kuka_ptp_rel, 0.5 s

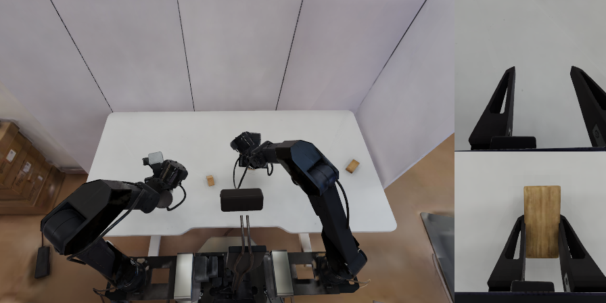R joints 39 130 -80 17 -20 41, 392 -92 57, 50 -5 -87, -11 -99 0, 29. L joints -37 93 -31 -11 38 -38, 298 232 143, 74 19 -65, 24 -97 -1, 53. Camera -133 28 919, 56 -2 -83, -3 -100 0

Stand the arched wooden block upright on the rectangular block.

R: PTP_REL {A1 -7.54, A2 -5.25, A3 9.74, A4 -4.46, A5 -0.05, A6 0.10}
R: GRIP(0.0)
L: GRIP(52.9)
